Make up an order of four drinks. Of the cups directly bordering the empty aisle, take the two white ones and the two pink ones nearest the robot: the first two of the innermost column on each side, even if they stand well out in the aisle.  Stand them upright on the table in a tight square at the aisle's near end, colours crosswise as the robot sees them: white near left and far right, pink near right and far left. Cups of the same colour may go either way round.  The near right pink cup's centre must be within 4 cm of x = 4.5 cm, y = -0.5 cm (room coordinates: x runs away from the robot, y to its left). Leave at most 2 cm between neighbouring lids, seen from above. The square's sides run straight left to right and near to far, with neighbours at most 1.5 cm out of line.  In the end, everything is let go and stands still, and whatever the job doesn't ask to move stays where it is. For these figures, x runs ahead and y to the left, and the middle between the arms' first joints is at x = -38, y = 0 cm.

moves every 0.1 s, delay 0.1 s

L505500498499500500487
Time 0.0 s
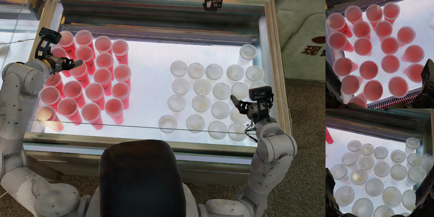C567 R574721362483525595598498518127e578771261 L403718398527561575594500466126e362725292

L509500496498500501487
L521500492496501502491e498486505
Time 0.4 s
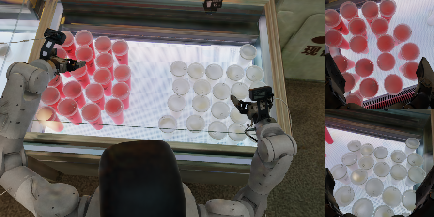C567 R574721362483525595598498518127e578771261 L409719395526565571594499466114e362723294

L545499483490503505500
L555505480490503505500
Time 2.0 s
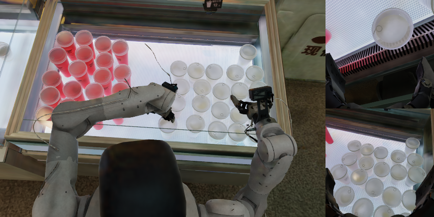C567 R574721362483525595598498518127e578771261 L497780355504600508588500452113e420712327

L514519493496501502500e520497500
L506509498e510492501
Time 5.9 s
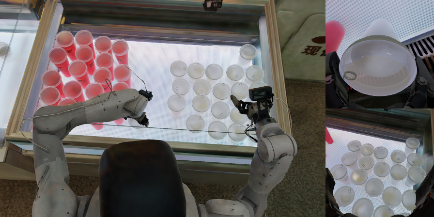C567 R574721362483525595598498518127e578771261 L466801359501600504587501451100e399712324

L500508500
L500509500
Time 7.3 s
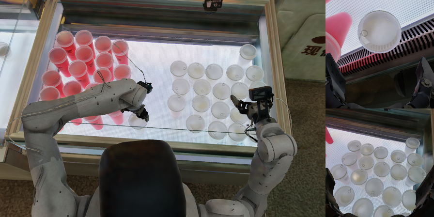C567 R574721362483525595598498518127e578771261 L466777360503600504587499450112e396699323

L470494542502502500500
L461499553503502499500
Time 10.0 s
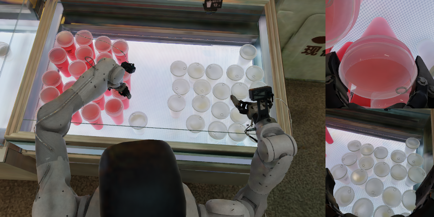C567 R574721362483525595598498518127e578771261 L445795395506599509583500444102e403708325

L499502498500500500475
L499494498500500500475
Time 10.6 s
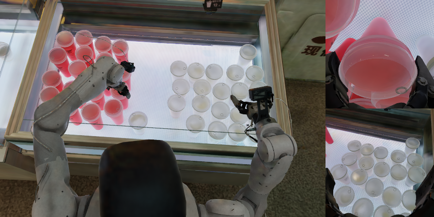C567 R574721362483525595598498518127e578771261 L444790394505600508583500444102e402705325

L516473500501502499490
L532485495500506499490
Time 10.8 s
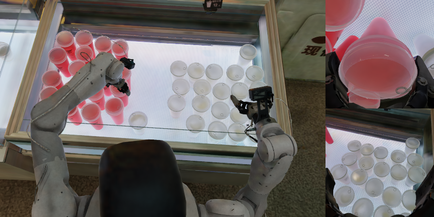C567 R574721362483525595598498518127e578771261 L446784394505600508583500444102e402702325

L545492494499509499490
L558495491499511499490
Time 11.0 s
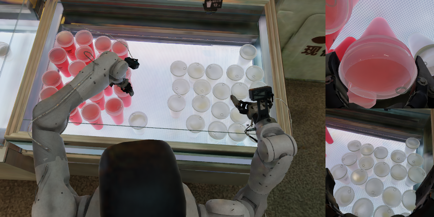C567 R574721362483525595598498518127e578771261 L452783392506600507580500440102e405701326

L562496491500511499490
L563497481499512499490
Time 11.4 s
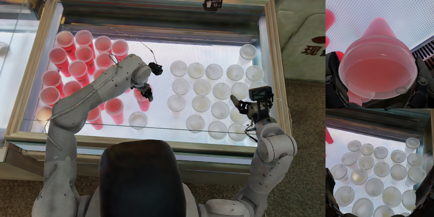C567 R574721362483525595598498518127e578771261 L476782385507600505569498428102e418702327

L541497450499512498490
L527502450499511499490e492488499
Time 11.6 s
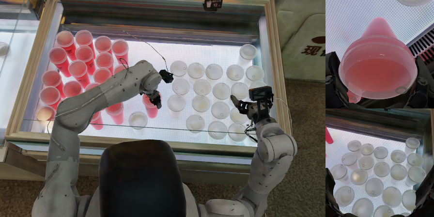C567 R574721362483525595598498518127e578771261 L486783376508600502562497422102e421701327

L518506454500510499490e492491499
L507514467500507500490
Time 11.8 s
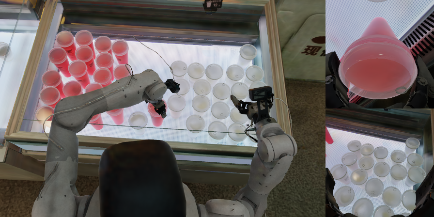C567 R574721362483525595598498518127e578771261 L491784365509600501557496418102e420700327

L503519478499505500490
L501518490
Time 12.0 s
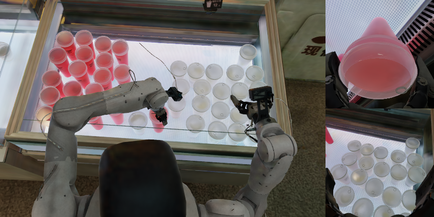C567 R574721362483525595598498518127e578771261 L492787359509600501553496415102e419700327

L501514496
L501506500
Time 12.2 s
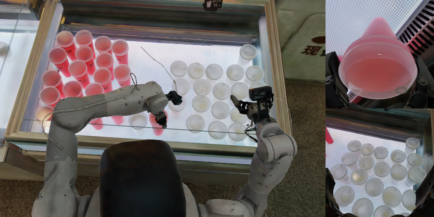C567 R574721362483525595598498518127e578771261 L492791357509600500551495414102e419702327

hold
hold
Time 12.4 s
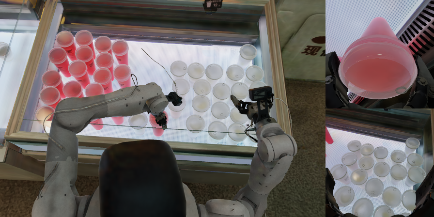C567 R574721362483525595598498518127e578771261 L492792357509600500551495414102e419702327

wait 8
L500504500
L499507500
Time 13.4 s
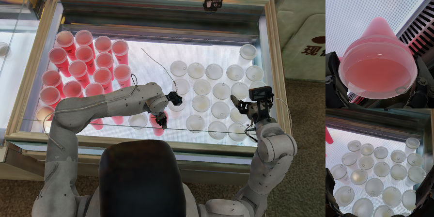C567 R574721362483525595598498518127e578771261 L492792358509600500552495414102e419702327

L499510500
L498511499
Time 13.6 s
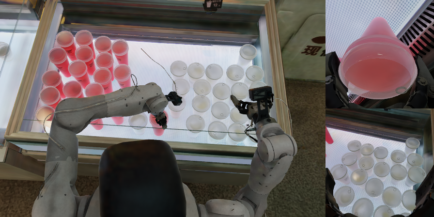C567 R574721362483525595598498518127e578771261 L492793358510600500552495415102e419703327

L499507499500500500514
L500504498500500500512
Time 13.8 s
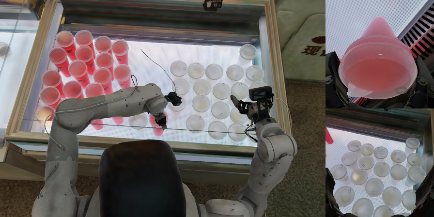C567 R574721362483525595598498518127e578771261 L491794358510600500552495415102e419704327

L500502498500500500509
L499502498
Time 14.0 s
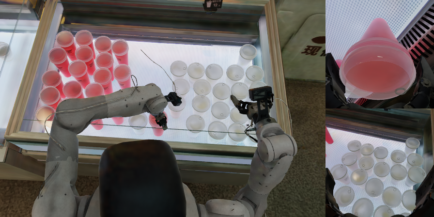C567 R574721362483525595598498518127e578771261 L492794358510599501552495415112e419704327

L499491498
L498481498
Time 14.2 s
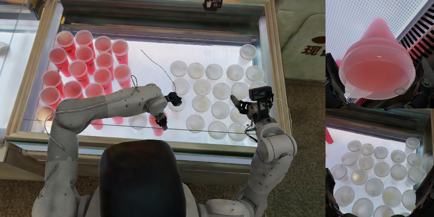C567 R574721362483525595598498518127e578771261 L492794358510599500552495415112e419704327

L499466499
L499457499
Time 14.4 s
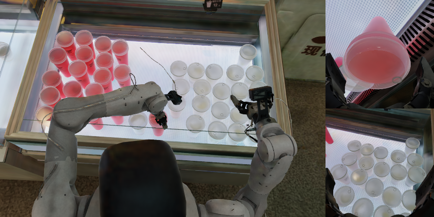C567 R574721362483525595598498518127e578771261 L492789358510599500552495415112e418701327

L511467514504494498500
L522482527507487496500
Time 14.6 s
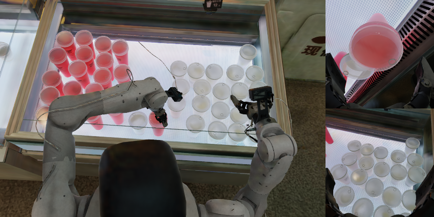C567 R574721362483525595598498518127e578771261 L492780359511599501553495416112e417697327

L536506542510480494500
L546521554513474491500
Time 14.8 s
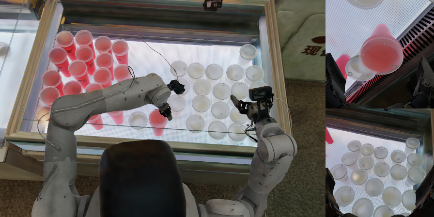C567 R574721362483525595598498518127e578771261 L498777366515598510563498422112e421697327

L538527544510477493500
L528522532507483495500
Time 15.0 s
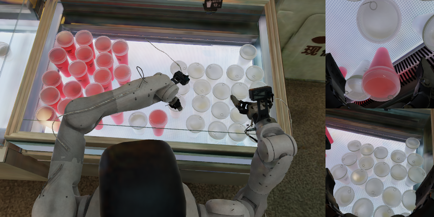C567 R574721362483525595598498518127e578771261 L510782379519595524578500438112e432703326

L515513517504491497500
L504507503
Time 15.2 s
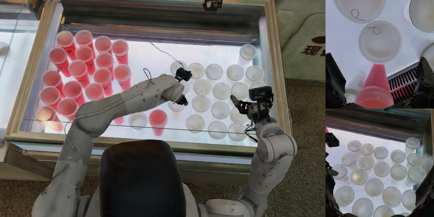C567 R574721362483525595598498518127e578771261 L514785383520594529583499444112e436706325

L499503499
L499503498
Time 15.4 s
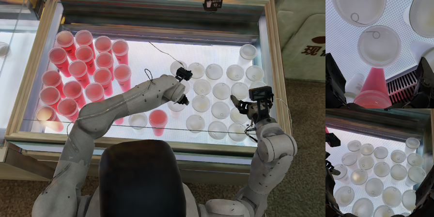C567 R574721362483525595598498518127e578771261 L514785383520594529583499444112e437707325

L499503498
L499503498
L500503498
L499503498
L499503499
L500503499
L499503499
L500503498
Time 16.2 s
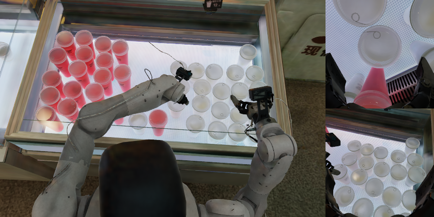C567 R574721362483525595598498518127e578771261 L514785384520594529583499445112e437707325

L500503498
L501509499
L501515500
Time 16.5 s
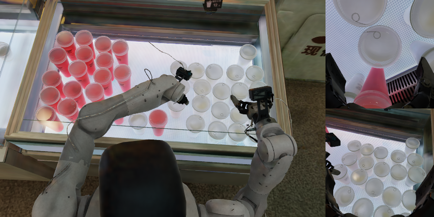C567 R574721362483525595598498518127e578771261 L514785384520594529583499445112e437708325

L501526500
L501534500
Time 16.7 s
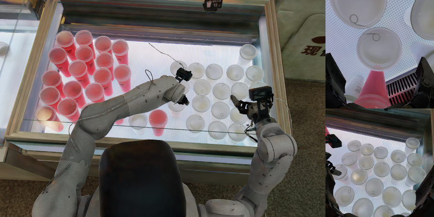C567 R574721362483525595598498518127e578771261 L514789385520593529583499444112e439710324

L500538498
L499537498
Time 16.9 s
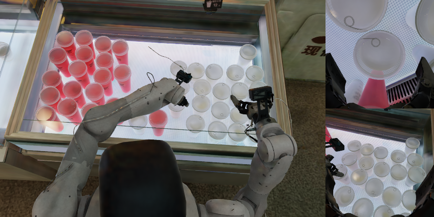C567 R574721362483525595598498518127e578771261 L515794385520594529583499444112e440713323

L498530498
L499523497
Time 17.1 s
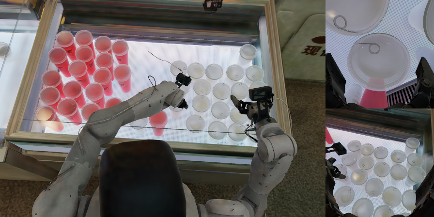C567 R574721362483525595598498518127e578771261 L514801385520594529583499444112e442717322

L500512498500500501464
L500506498500501501464
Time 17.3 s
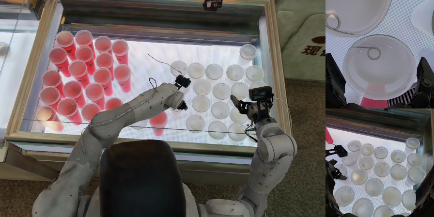C567 R574721362483525595598498518127e578771261 L514804385520594529583499445107e443719321

L499503499500501501475
L499502498500500501476
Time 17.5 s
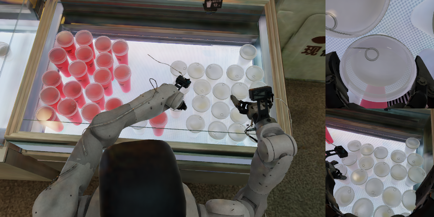C567 R574721362483525595598498518127e578771261 L514805385520594529583499444101e444719321

L499498498500500501476
L499493498
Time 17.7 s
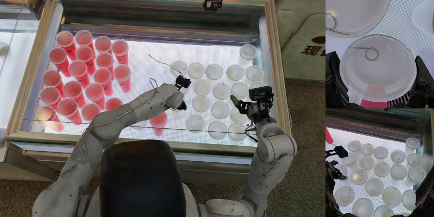C567 R574721362483525595598498518127e578771261 L514805384520594529583500444101e444719321

L493484500500498501490
L487477502500496500490e478491508
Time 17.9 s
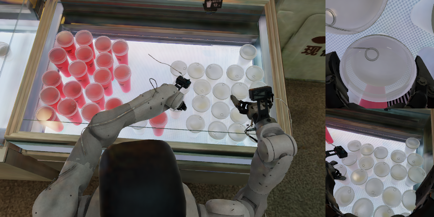C567 R574721362483525595598498518127e578771261 L514803384519594528583500445101e442718322

L476479502500492500490e468493509
L470484499500489499490
